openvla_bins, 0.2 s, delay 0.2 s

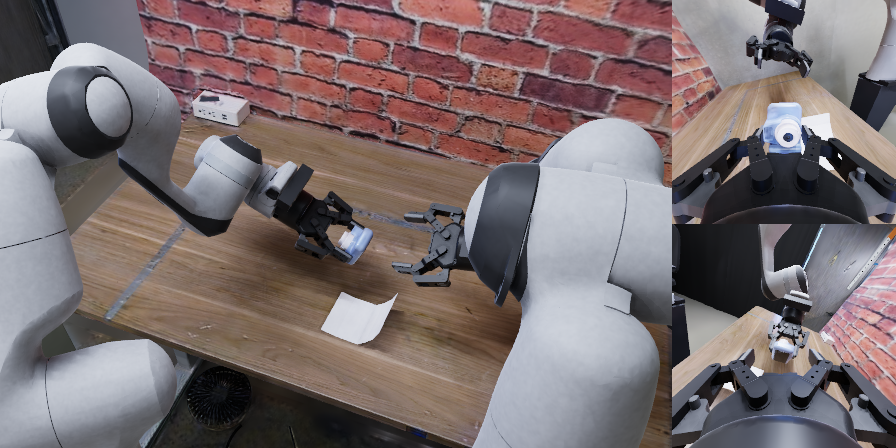R 117 31 1076, -88 -8 48, 27 -90 34, 85. L 30 36 1168, 85 53 1, -46 74 -49, 53. Camera 981, 0 -71 -70

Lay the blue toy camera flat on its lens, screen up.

120 127 132 128 128 128 255 130 128 126 130 130 124 41
